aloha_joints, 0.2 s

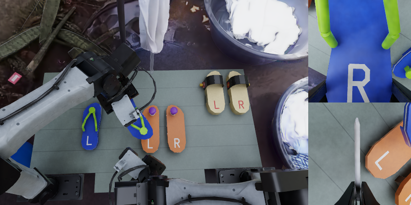R joints 91 106 64 -38 26 35, 70 23 190, 44 18 -88, 74 -62 25, 8. L joints -42 104 85 -64 2 106, 266 86 267, 6 -11 -99, -52 85 -13, 64. Camera 55 3 883, 31 -3 -95, -3 -100 2
[-0.731, 1.818, 1.488, -1.121, 0.039, 1.857, 0.65, 1.585, 1.847, 1.124, -0.657, 0.456, 0.607, 0.08]

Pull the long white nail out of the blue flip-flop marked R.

[-0.731, 1.818, 1.488, -1.121, 0.039, 1.857, 0.24, 1.629, 2.028, 1.323, -0.732, 0.450, 0.942, 0.00]
